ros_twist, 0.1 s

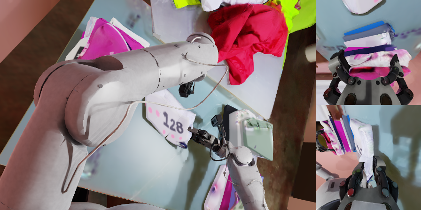R 411 -319 36, 28 83 -47, -15 -45 -88, 21. L 485 4 172, -1 0 -100, -99 16 1, 121. Camera 210 285 807, 28 -46 -84, 23 -82 52

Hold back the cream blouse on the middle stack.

right_twist: {linear: {x: -0.013, y: -0.017, z: -0.003}, angular: {x: -0.03, y: 0.01, z: -0.03}}
right_gripper: {position: 0.000}
left_twist: {linear: {x: 0.000, y: 0.000, z: 0.000}, angular: {x: 0.00, y: 0.00, z: 0.00}}
left_gripper: {position: 0.121}
